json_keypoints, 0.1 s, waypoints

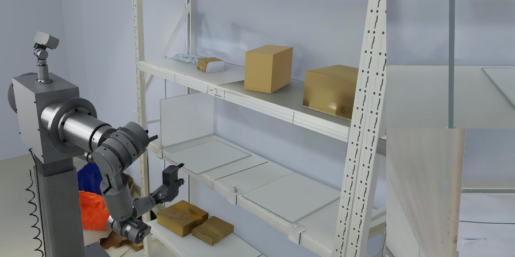R 645 -44 -42, 88 47 1, 1 0 -100, 94. L 618 223 104, 98 1 18, 1 -100 0, 96. Base. Camera -505 -1735 961, 55 76 -34, 81 -59 0
{"right": {"points": [539.0, -100.1, -42.8, 644.7, -43.9, 15.1, 645.3, -43.6, -99.1]}, "left": {"points": [499.7, 222.5, 82.2, 618.2, 165.6, 103.9, 617.2, 281.3, 104.2]}, "base": [0.0, 0.0, 0.000]}

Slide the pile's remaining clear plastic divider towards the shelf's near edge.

{"right": {"points": [535.5, -99.7, -42.3, 641.2, -43.2, 14.6, 641.6, -43.4, -98.7]}, "left": {"points": [500.2, 223.9, 82.0, 618.1, 165.5, 102.8, 618.4, 281.5, 104.0]}, "base": [-0.2, -0.1, 0.000]}
